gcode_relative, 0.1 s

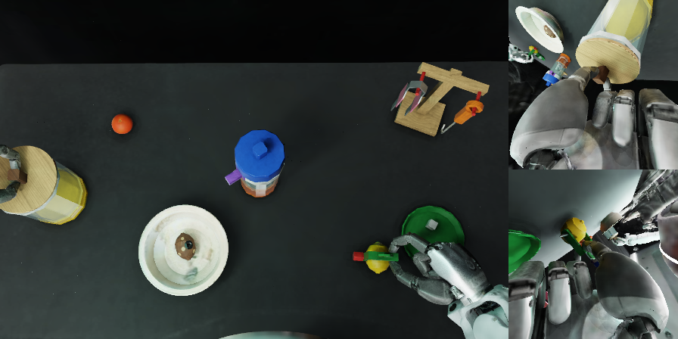R 283 -245 61, 18 78 -60, -98 22 -1, 10, tips -46 -83 194, -46 -103 195, -26 -72 102, -8 -80 92, 10 -87 83. L 436 420 180, 8 -41 -91, 98 18 1, 17, tips -42 84 190, -43 111 191, -23 77 100, -6 82 91, 13 89 80. Camera 243 18 951, 24 -1 -97, -3 -100 0

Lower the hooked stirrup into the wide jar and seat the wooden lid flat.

T1 G91 G1 X0.0 Y0.0 Z0.0 A0.0 B0.0 C0.0 S0.0
T2 G91 G1 X0.3 Y-0.2 Z0.8 A0.0 B-0.2 C0.1 S0.0
